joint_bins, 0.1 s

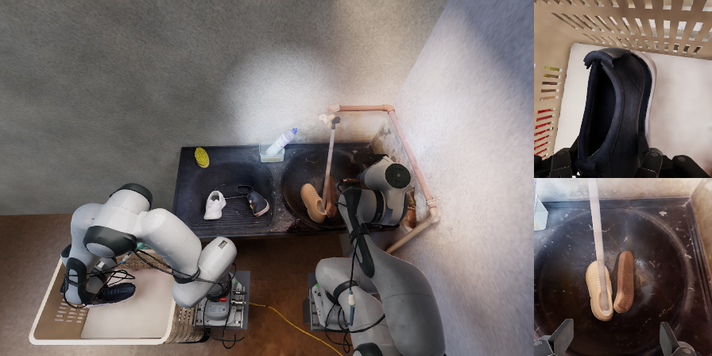R joints -1 -63 -9 -164 -6 128 -5, 348 -302 261, 46 0 -89, 0 -100 0, 89. L joints 55 27 34 -137 10 163 -27, -45 770 -89, -30 9 -95, 94 21 -27, 57. Camera -184 33 1157, 52 2 -85, 3 -100 0

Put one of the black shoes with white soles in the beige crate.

128 128 128 128 128 128 128 255 132 135 124 132 126 131 128 50
